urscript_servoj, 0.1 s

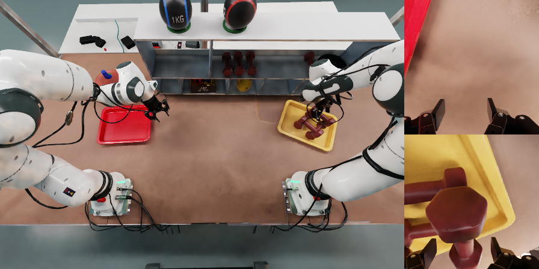R joints 18 17 -26 -135 -30 124 -19, 381 -701 89, -41 -49 -77, 61 -77 17, 77. L joints -28 8 0 -140 -30 140 -36, 375 259 100, -21 -27 -94, 54 -83 12, 63. Camera -46 20 935, 35 1 -94, 0 -100 -1
servoj([0.3087, 0.3015, -0.4501, -2.3494, -0.5280, 2.1598, -0.3341]) # right
rq_move(32) # right
servoj([-0.4941, 0.1423, -0.0076, -2.4372, -0.5232, 2.4465, -0.6240]) # left
rq_move(73) # left

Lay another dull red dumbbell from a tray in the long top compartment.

servoj([0.3093, 0.2837, -0.4595, -2.3835, -0.5559, 2.2008, -0.3112]) # right
rq_move(34) # right
